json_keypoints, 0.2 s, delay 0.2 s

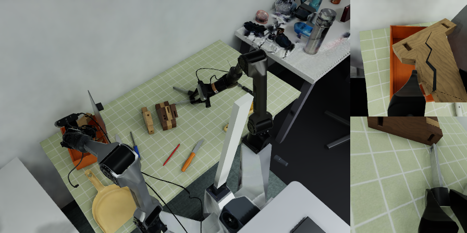R 365 -247 24, 50 57 -65, 87 -37 34, 28. L 435 316 150, 55 -25 -80, -24 -96 13, 64. Camera -321 443 1147, 47 -39 -79, -64 -77 0
{"right": {"points": [305.7, -315.7, 102.1, 344.7, -238.5, 15.6, 386.0, -256.1, 31.6]}, "left": {"points": [369.1, 345.8, 246.4, 424.6, 276.0, 155.8, 445.0, 356.7, 145.0]}}

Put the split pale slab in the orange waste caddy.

{"right": {"points": [305.7, -315.7, 102.1, 349.6, -240.6, 17.5, 381.2, -254.1, 29.7]}, "left": {"points": [369.8, 345.6, 205.5, 426.4, 281.3, 113.9, 443.3, 351.3, 104.1]}}
